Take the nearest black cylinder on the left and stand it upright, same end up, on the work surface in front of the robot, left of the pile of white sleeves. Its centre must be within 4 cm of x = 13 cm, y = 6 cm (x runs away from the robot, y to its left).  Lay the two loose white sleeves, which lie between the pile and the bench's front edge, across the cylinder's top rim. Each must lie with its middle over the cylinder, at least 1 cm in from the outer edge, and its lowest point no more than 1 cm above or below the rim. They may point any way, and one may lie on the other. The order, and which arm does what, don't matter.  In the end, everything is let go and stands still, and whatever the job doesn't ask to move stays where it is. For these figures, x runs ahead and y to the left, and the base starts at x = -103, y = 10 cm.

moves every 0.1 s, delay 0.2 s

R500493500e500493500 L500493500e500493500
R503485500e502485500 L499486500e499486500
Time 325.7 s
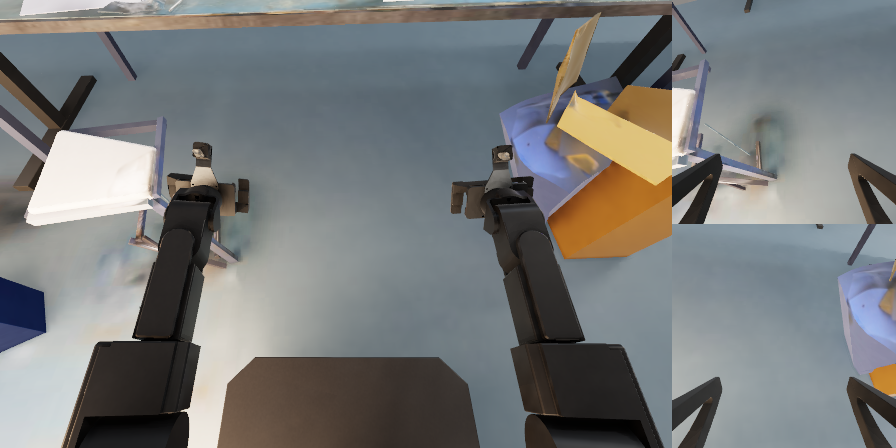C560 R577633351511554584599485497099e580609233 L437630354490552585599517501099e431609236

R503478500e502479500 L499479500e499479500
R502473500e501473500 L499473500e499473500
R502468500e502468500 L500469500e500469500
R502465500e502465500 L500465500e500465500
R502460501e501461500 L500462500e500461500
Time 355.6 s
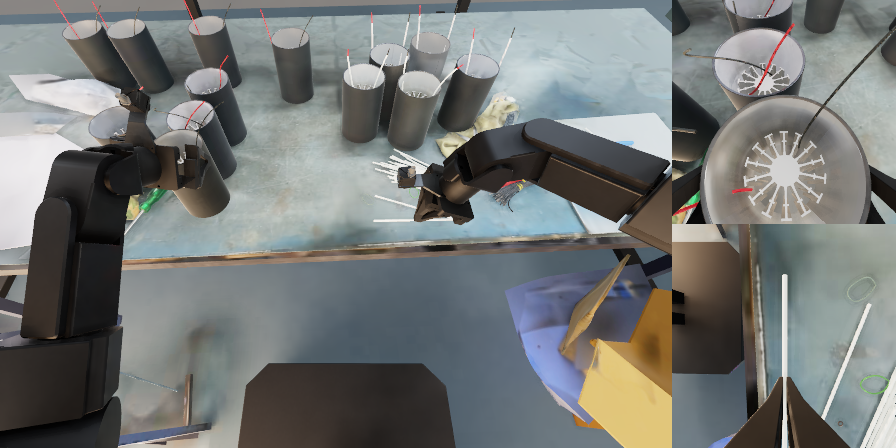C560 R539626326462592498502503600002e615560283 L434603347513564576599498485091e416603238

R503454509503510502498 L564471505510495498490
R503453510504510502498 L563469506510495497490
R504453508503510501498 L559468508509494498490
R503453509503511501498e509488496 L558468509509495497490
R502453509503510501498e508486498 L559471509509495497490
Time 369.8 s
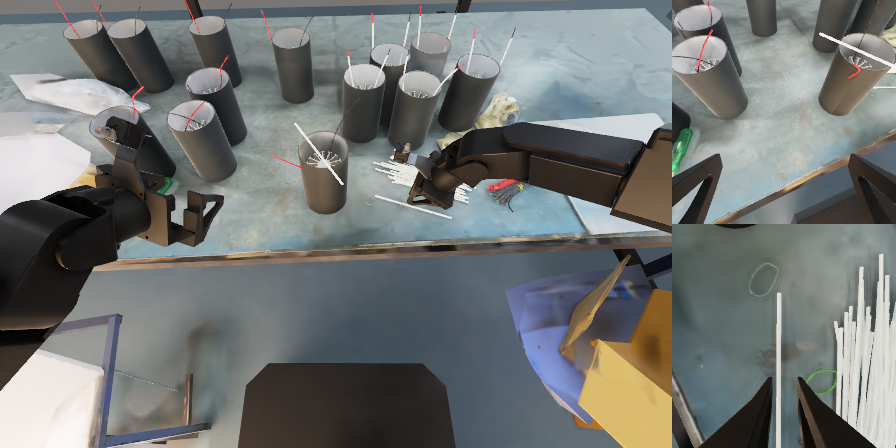C560 R540635343462591516535499594019e609553292 L447592319530560574593499464100e382576226

R504513493 L501487503503500499500
R504512493 L502487503504500499500
R505511494 L501487503504500499500
R505511494 L502487502503500499500
R505511494 L501487503503500499500
R504511493 L501487503504500499500
R504511494 L501487503504500499500
R503509494 L501487503504500499500
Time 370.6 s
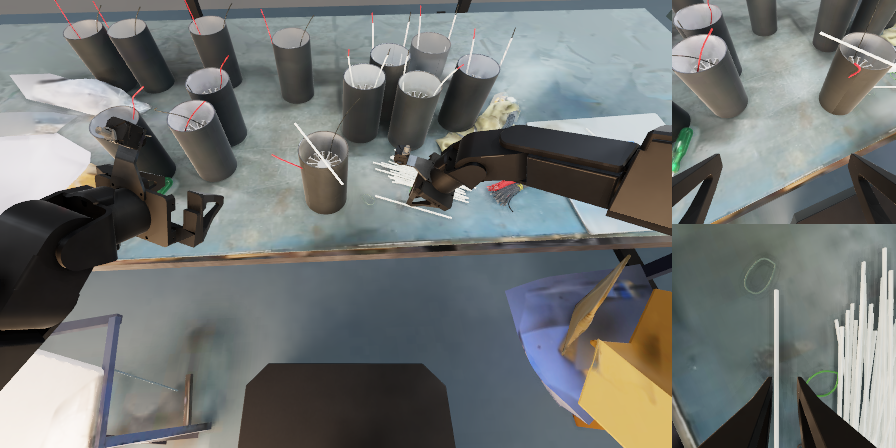C560 R540637343463591515536499593019e608554292 L447592319529560574593499464100e382576226

R503506497 L501487503503500500500
R503506497 L501487502503500500500
R503506497 L502486503504500499500
R503506497 L502487503504500499500
R502505497 L501487503504500499500
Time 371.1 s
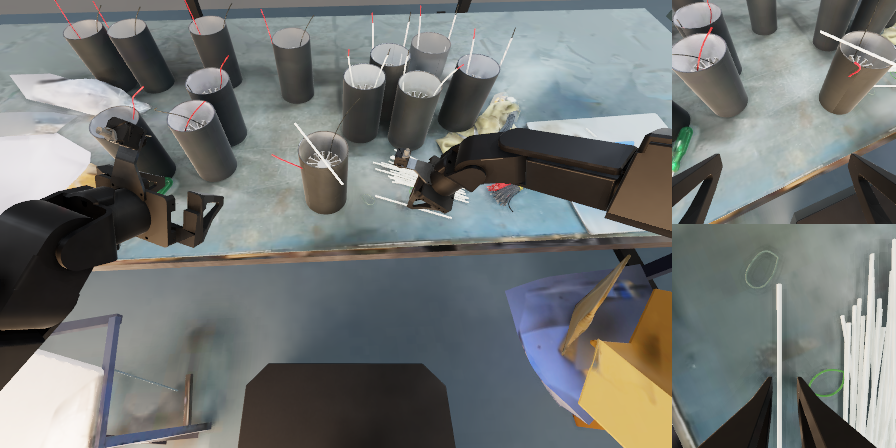C560 R540638342463592515536499593019e608554292 L447592319529560574593499464100e382576226

R502505496 L502487503504500499500
R502505496 L501487503503500499500
R501504496 L501487503503500499500
R502504497 L501487503504500499500
R502504497 L501486503504500499500
R502504497 L501487503504500499500
R502504497 L501487503504500500500
R502504497 L501487503503500500500
R501503498 L502487503503500499500
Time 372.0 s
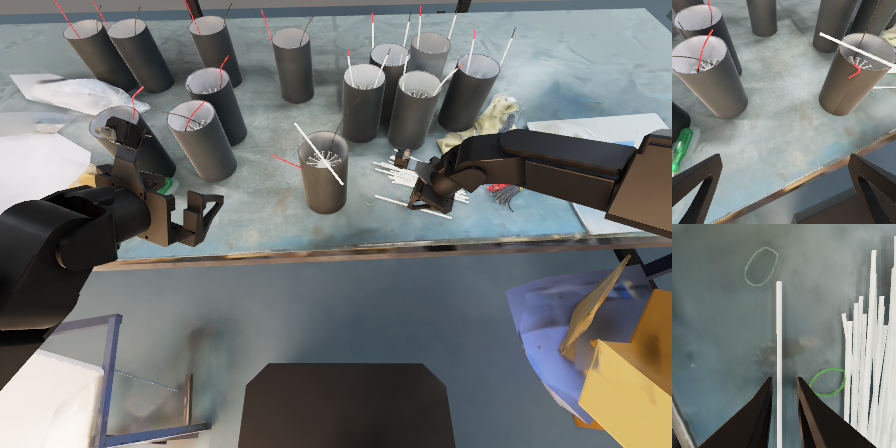C560 R540639342463592515536499593019e608555292 L447592319530560575593499464100e382576226

R501502499 L502487503504500499500
R501502498 L502487503504500499500
R501502498 L502487503504500499500
R501502498 L502487503504500499500
R501502498 L502487503504500499500
R501502498 L502487503503500499500
R501502499 L501487503503500499500
R501502499 L502487503504500499500
R501502499 L501486503504500499500
R501502499 L502487503504500499500
R501502499499501500494 L501487503504500499500
R501502499499501500494 L502487503503500499500
R501502499500500500490 L501487503503500499500
R501502499500500500494 L502487503504500499500
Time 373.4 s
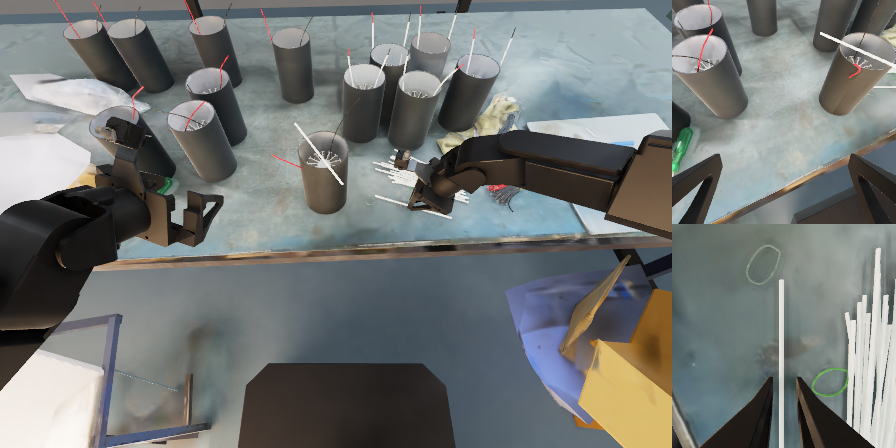C560 R540639342463592514535500594016e608555292 L447592319529560574593499464100e382576226

R501502498499500500494 L501487503504500499500
R501502498499501499495 L502487503504500499500
R501502498 L501487503504500499500
R500502497 L502487503503500499500
R500502497 L501488503503500499500
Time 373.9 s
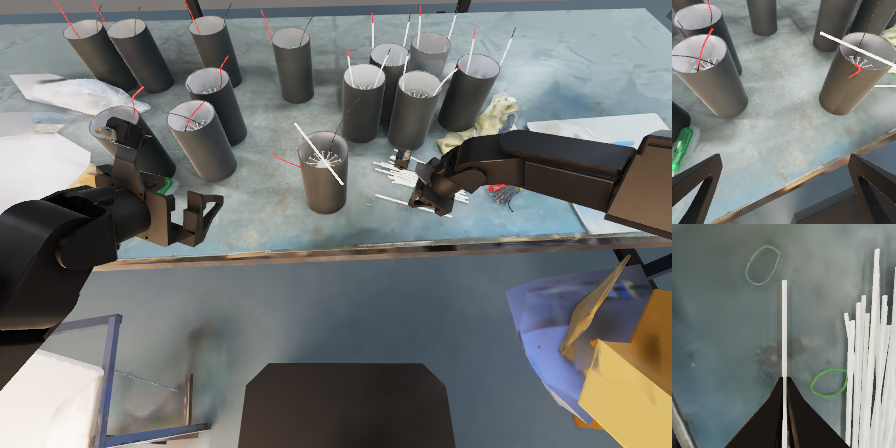C560 R540639342463592514535500594002e608555292 L447592319529560574593499464100e382576226

R500502497 L502487503504500499500
R501496497499500500504 L501486503504500499500
R501491497 L502487503504500499500
R499476498500501500500 L501487503504500499500
R495460501501502501500 L502487503503500499500
R491439504502505502500 L501487502503500499500
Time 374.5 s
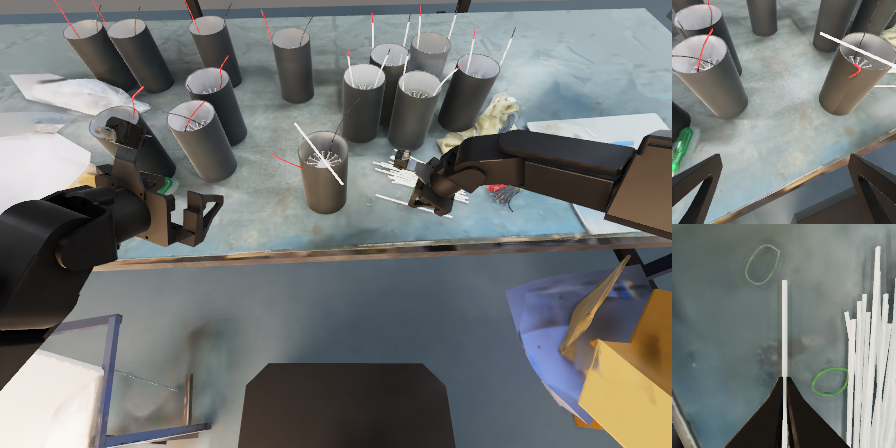C560 R540639341465593513536501593002e609554292 L447592319529560575593499464100e382576226

R490423512504508502500 L502487503504500499500
R483414513505509503500 L501487503504500499500
R480415508504510503500e510483498 L502487503503500499500
R478419506504510503500e504487501 L501487503503500499500
R475422505504511505500 L502486503504500499500
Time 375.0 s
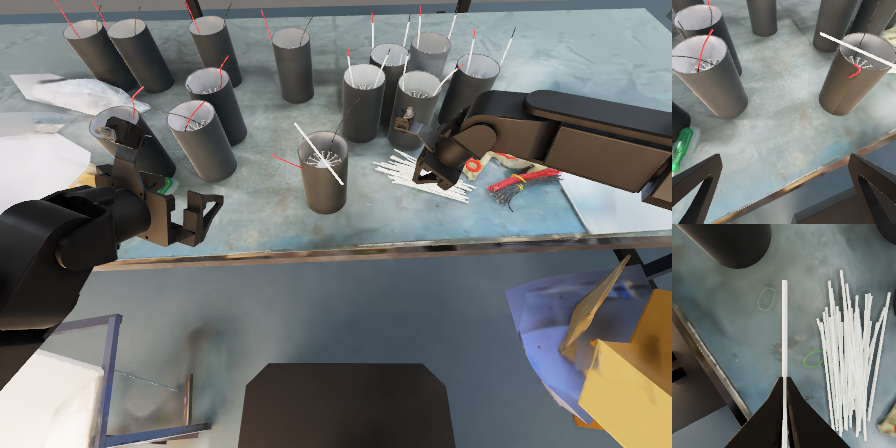C560 R538614342469594517551501586002e613547291 L447592319529560574593499464100e382576226

R466435506504511503500 L502486503504500499500
R454445508505510503500 L502487503504500499500
R437466506504510503500 L502487503504500499500
R434480507504512502500 L502487503504500499500
R436492506502511501500e440496533 L502487503503500499500
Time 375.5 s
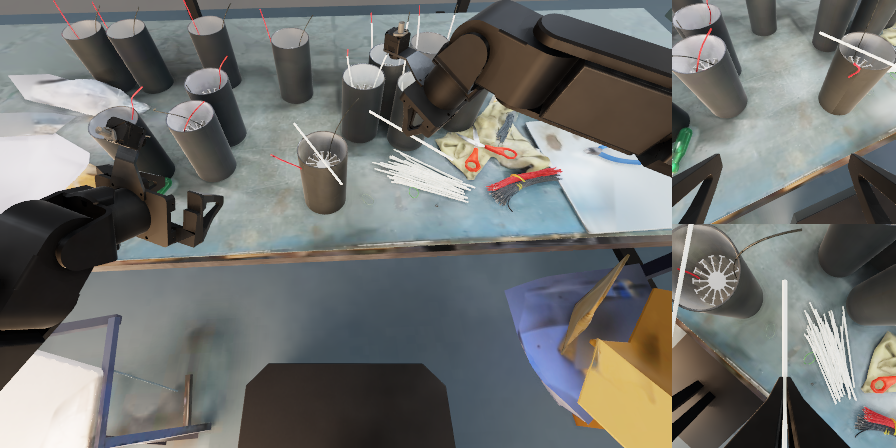C560 R526590346474593526573501568002e607544297 L447592319529560574593499464100e382576226

R443500508501511500500e441493528 L502488503503500499500
R462508512502509499500 L502487503504500499500
R472517510502506500500 L502487503504500499500
R488523507501504500500 L502487503504500499500
R497530502 L502487503504500499500
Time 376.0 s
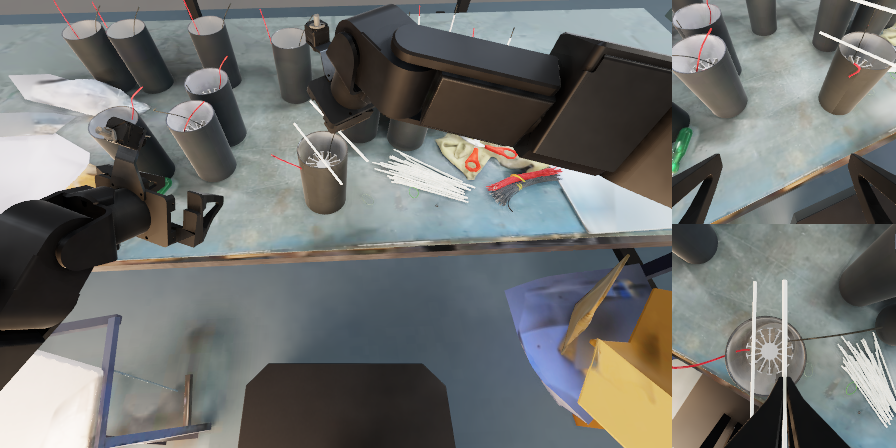C560 R499591349478592533584501554002e581547309 L447592319529560574593499464100e382576226

R502522501e498506498 L502487503503500499500
R502512502e499500500 L502487503503500499500
R500502502 L502487503504500499500
R501501503 L502487503504500499500
R501501503 L502487503504500499500
